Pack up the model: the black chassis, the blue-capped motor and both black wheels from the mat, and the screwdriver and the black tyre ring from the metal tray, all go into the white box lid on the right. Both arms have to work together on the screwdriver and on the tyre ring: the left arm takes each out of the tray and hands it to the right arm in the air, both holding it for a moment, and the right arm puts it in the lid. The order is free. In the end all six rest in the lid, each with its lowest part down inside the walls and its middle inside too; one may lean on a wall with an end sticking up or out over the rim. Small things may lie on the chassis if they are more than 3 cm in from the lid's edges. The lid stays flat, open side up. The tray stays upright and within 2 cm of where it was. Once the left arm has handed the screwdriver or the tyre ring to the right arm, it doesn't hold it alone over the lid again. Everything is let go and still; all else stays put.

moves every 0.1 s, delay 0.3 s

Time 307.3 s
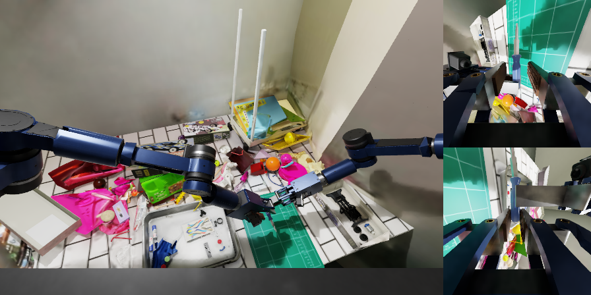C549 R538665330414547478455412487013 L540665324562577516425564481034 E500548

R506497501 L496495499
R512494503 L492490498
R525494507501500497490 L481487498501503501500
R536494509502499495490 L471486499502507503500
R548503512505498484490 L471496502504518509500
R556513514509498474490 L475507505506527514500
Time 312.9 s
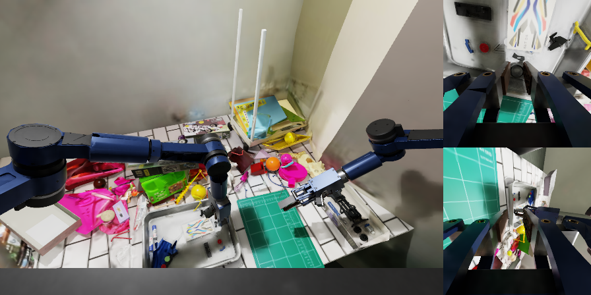C549 R550657326421557479445418485024 L500688328500600499453500588020 E500548

L550478495510509478490
L554485492510510476490
L556487492509510477490
L548490492507508481490
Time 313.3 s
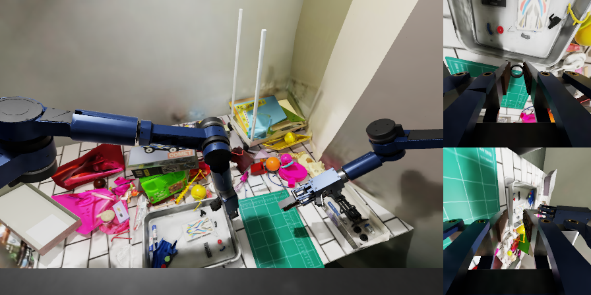C549 R550657326421557479445418485024 L512672327516599505459502591020 E500548

L540491493506507484490
L527494495504505489490
L516498497502502494490
L507500499
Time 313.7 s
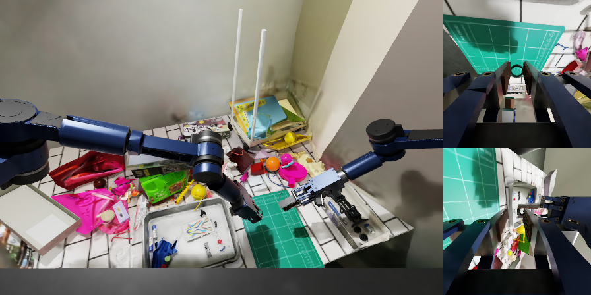C549 R550657326421557479445418485024 L534666324547587513472501596020 E500548

hold
hold
hold
R496503499
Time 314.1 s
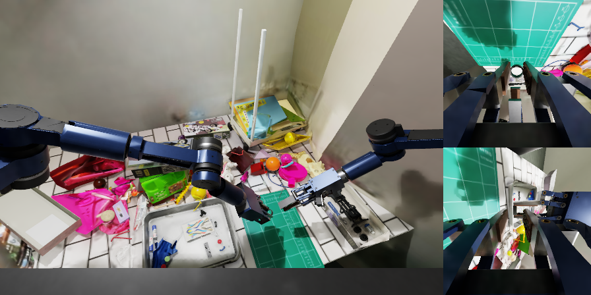C549 R550657326421557479445418485024 L540665324555582514475500597020 E500548

R493506499
R488510498500501499500
R484512497
R486509496
R490507497
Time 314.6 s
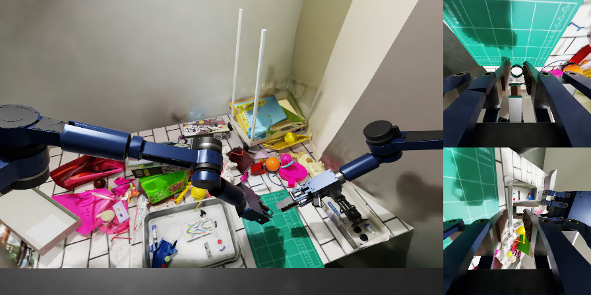C549 R548658325420557479445418485024 L540665324555582514475500597020 E500548

R495504498499500500475
R498501499499500500475
R500500500500500500486
R500500500500500500492
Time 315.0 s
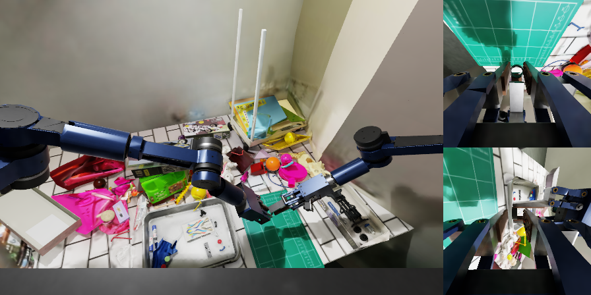C549 R543662325421557480444418485019 L540665324555582514475500597020 E500548

R500500500500500500493
R500500500500500500493
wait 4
L500500500500500500523
L500500500500500500523
L500500500500500500519
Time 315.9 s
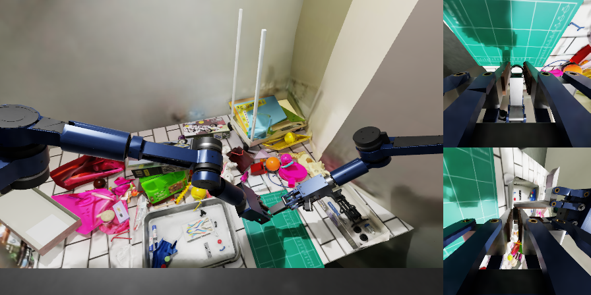C549 R543663325421558480444418485008 L540665324555582514475500597020 E500548

L500500500500500500505
hold
hold
hold
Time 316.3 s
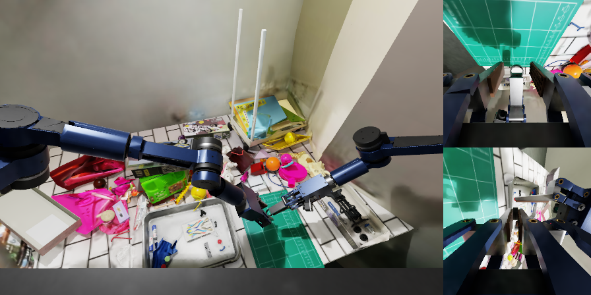C549 R543663325421558480444418485008 L540665324555582514475500597040 E500548

R504497501 L495499498
R509494502 L490498497
R522491503 L478496495501500500505
R533490504 L467494492501500500505
R545500501504499489493 L463493492500500500523
R551510496507498479493 L463493493500500500521
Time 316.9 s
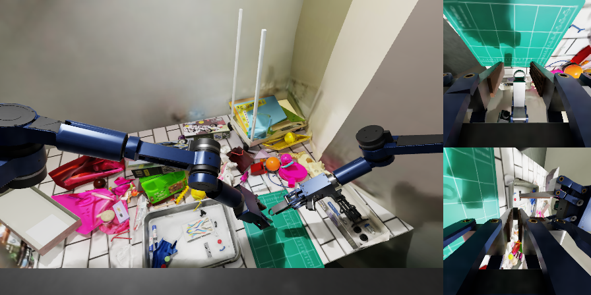C549 R546661325421558480444418486008 L537664321555582514475500597041 E500548

R555512494508497478493 L473495495500500500520
R559513493508497478493 L484497497500500500510
R560514492508497478493 L493499499500500500506
R560514491508497479493 L497500501
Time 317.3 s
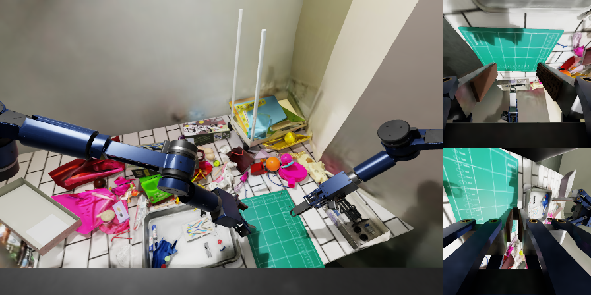C549 R565663323434573482430432481008 L523661318555582514475500597062 E500548

R560514491507497479493
R560515490507497478493
R558515490507497478493
R556515490507496478493
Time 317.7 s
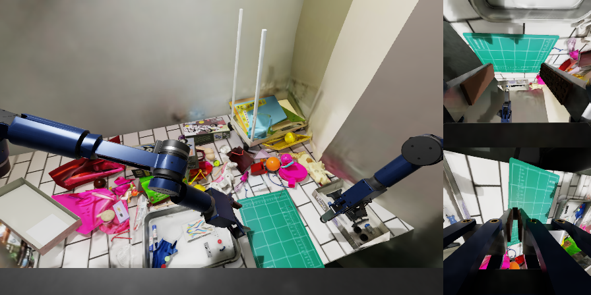C549 R591669320462592489413461471007 L520661317555582514475500597068 E500548

R543523492505497484493
R531532493503498491493
R516534494501499496493
R505532496
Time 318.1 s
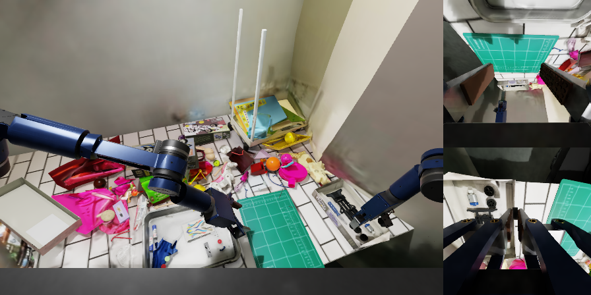C549 R615675317494600499406494465007 L520661317555582514475500597068 E500548

R500524498
R499516498
R500508499500500500517
R500503499500500500517
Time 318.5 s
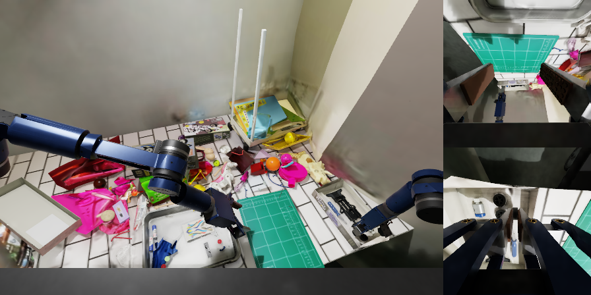C549 R621688316499600501407500464007 L520661317555582514475500597068 E500548

R500501500500500500514
hold
hold
hold
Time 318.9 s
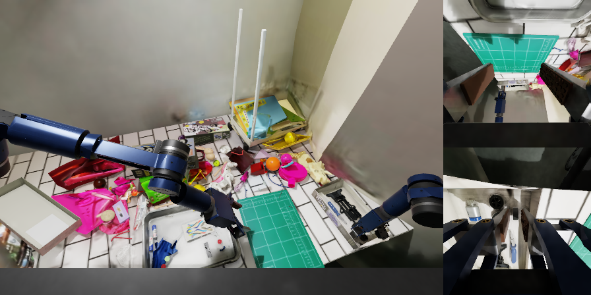C549 R621691315499600500407500464018 L520661317555582514475500597068 E500548

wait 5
R500495500
R500490500
R500478500500500500505
R500468500500500500505
R501464502500500500528
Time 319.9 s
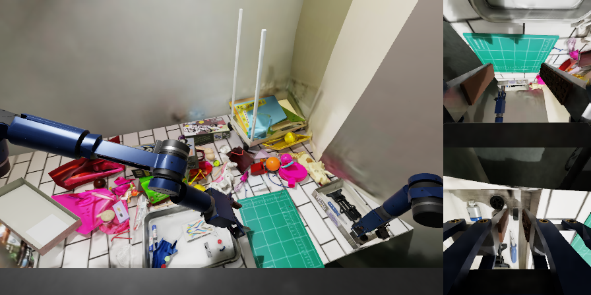C549 R621690315500600500407500464022 L520661317555582514475500597068 E500548

R501464502500500500526
R501474503501500499526
R501484503501500499512
R499493501500500500506
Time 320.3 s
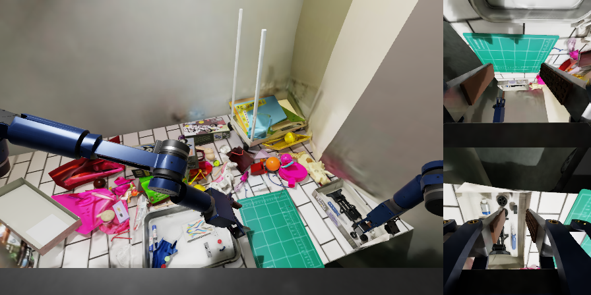C549 R621677315499600499407499464040 L520661317555582514475500597068 E500548

hold
hold
hold
hold
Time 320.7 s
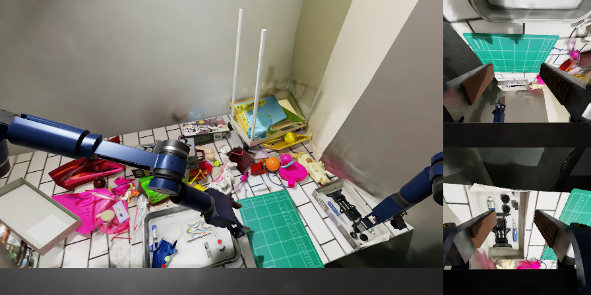C549 R621671315500600500407500464058 L520661317555582514475500597068 E500548

hold
hold
hold
hold
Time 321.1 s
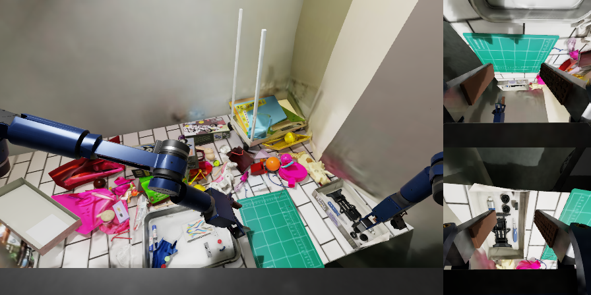C549 R621671315500600500407500464058 L520661317555582514475500597068 E500548

hold
hold
hold
hold
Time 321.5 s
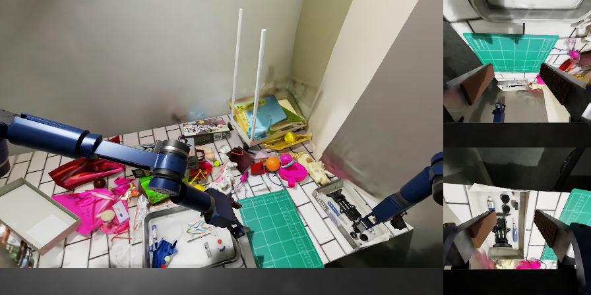C549 R621671315500600500407500464058 L520661317555582514475500597068 E500548

hold
hold
hold
hold
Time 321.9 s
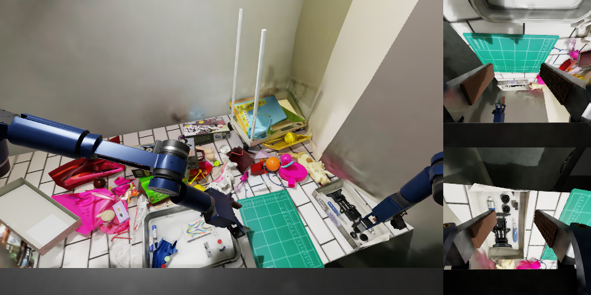C549 R621671315500600500407500464058 L520661317555582514475500597068 E500548

done
